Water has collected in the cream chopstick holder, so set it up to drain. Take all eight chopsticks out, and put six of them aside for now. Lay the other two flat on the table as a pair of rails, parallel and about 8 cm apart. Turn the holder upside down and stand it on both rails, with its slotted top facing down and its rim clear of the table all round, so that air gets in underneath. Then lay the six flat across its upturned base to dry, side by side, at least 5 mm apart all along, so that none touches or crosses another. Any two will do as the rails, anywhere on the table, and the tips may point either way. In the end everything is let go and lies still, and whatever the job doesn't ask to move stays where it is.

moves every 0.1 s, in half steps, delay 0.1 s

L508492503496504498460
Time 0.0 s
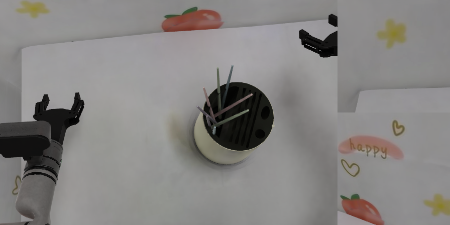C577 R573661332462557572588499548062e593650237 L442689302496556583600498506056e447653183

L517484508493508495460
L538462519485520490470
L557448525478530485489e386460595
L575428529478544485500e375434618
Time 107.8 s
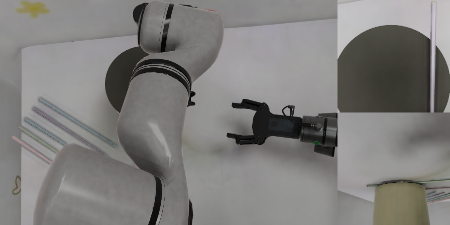C577 R535695291409536519481504402062e608646227 L500672293500600500600500497014e491566245

L452456482500482500500
L419472470500470498500
L398488459502464498500
L387518454502456500500
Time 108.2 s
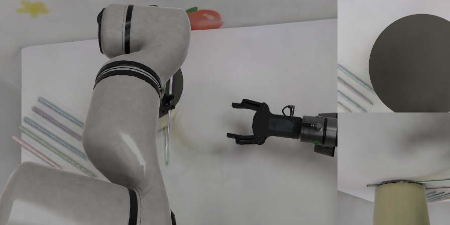C577 R535695291409536519481504402062e608646227 L482669284499600499598501519014e486558243

L396538461504454498500
L396564459502454498500
L400576460500454498500
L406586460500454498500
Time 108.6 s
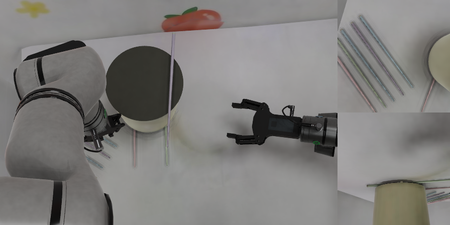C577 R535695291409536519481504402062e608646227 L464680277499600500589501545014e476557245

L408592463500454500500e411544540
L414594463500456500500e405554537
L414594463500460500500
L426586465498462498500
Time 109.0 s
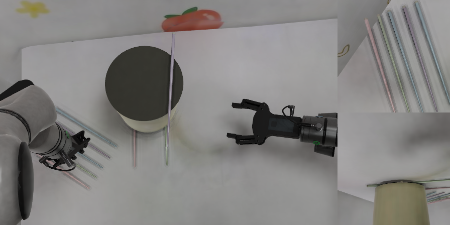C577 R535695291409536519481504402062e608646227 L446699270499600500572500570014e461567252

L437576470498466498500
L450560478500474500500
L460548481500480500500
L475532489500486500500
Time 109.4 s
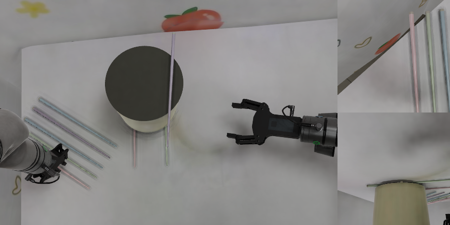C577 R535695291409536519481504402062e608646227 L435712265500600500556500583014e449577254

L483522492500490500500
L492510497
L498504498
hold
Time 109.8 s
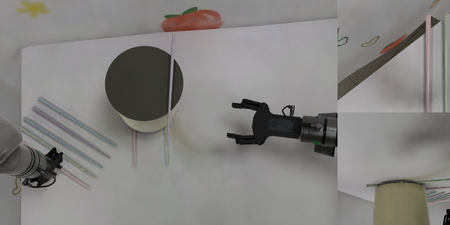C577 R535695291409536519481504402062e608646227 L433714264500600500553500585014e446581254

hold
L500518500
L500534500
L500548496
L502552498
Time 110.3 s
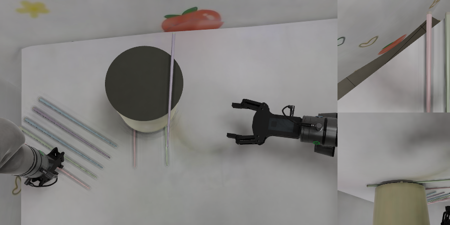C577 R535695291409536519481504402062e608646227 L433719265500600500553500585014e446585255

L502540496
L503526494
L500514498500498500486
L500506500500498500486
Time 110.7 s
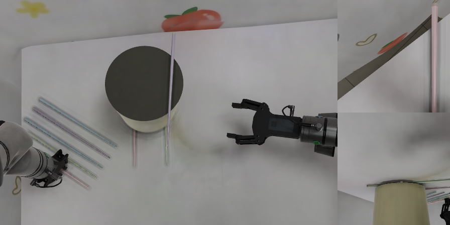C577 R535695291409536519481504402062e608646227 L433725264500600500553500585004e445590255

L500502500500500500494
hold
hold
hold
L500488500500500500514
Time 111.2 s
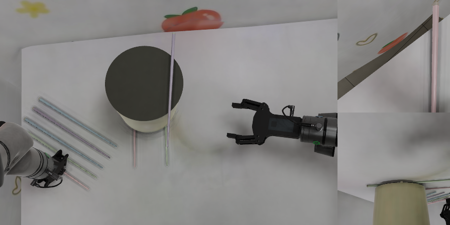C577 R535695291409536519481504402062e608646227 L433725264500600500553500585002e446589255

L500476500500500500513
L500456504500500500510
L498442504
L499454506
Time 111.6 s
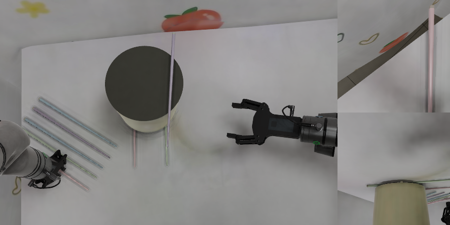C577 R535695291409536519481504402062e608646227 L434718264500600499553501585013e446585255

L497470506
L498486502
L498494502
hold
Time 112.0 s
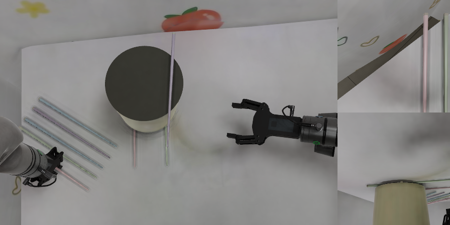C577 R535695291409536519481504402062e608646227 L433714265500600499553500585013e446581254

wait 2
L498516500
L498532498
L501548490
L499554490
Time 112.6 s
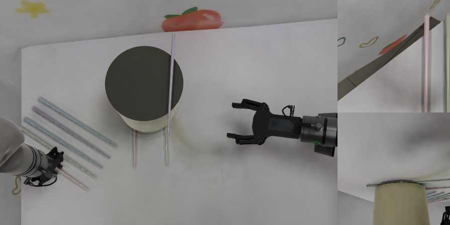C577 R535695291409536519481504402062e608646227 L433719265500600500553500585013e446585255

L499542492
L501528492
L502514496500502500487
L502508496500502500487
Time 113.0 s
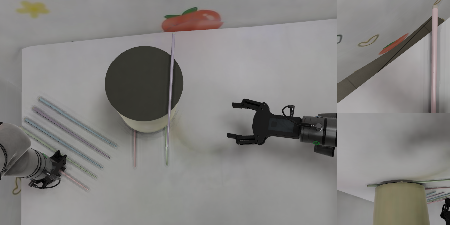C577 R535695291409536519481504402062e608646227 L433725264500600500554500584003e445590255

L502504498500500500494
L502502496
L502502498
hold
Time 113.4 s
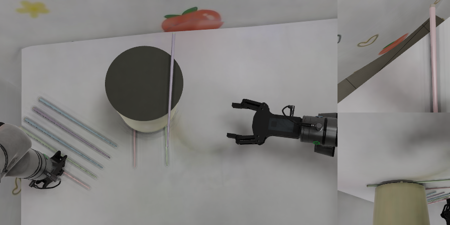C577 R535695291409536519481504402062e608646227 L433725264500600500554500584000e445591255

hold
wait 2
L500488498500500500514
L500474498500500500514
L497454506500500500512
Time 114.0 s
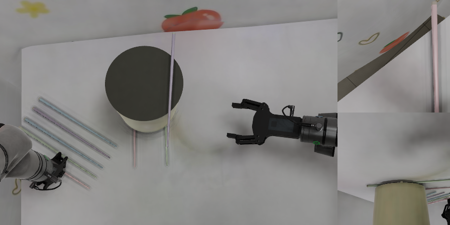C577 R535695291409536519481504402062e608646227 L433723263500600499553501585011e445588255

L495442507
L497452508
L497468506
L498484504
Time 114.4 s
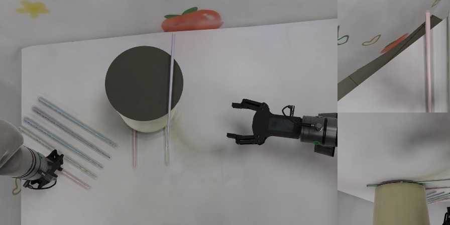C577 R535695291409536519481504402062e608646227 L433715264500600499553501585013e446581254

L498492502
L498496502
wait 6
L500516500
L500534500500496500500
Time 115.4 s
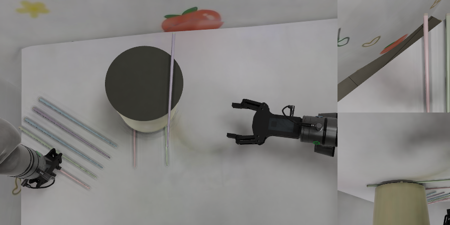C577 R535695291409536519481504402062e608646227 L433715264500600500553500584013e446582254

L502550498
L504554497500496500500
L504542497
L502528496
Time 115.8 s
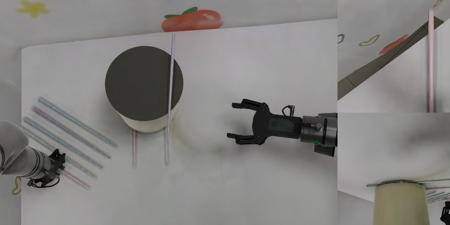C577 R535695291409536519481504402062e608646227 L433724264500600500551500586013e445589255

L502514500500498500486
L502508498500498500486
L502504500500500500494
hold
